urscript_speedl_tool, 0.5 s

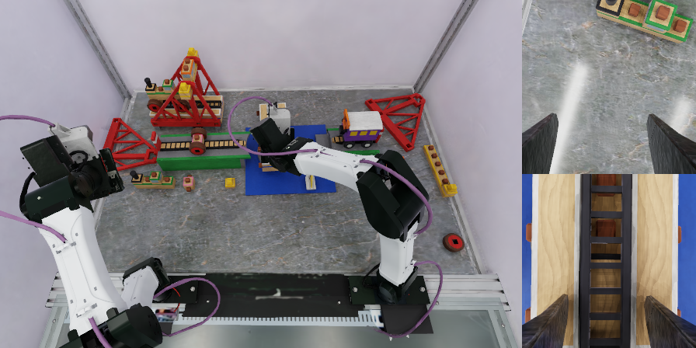R 24 762 508, -2 66 75, 100 0 3, 47. L -400 619 331, -21 71 68, 96 1 29, 54. Camera 850, -3 87 49, 100 3 0

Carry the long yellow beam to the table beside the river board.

speedl(in_tool([0.023, 0.002, -0.066, 0.00, 0.00, 0.00]), a=5) # right
rq_move(114) # right
speedl(in_tool([0.000, 0.000, 0.000, 0.00, 0.00, 0.00]), a=5) # left
rq_move(92) # left
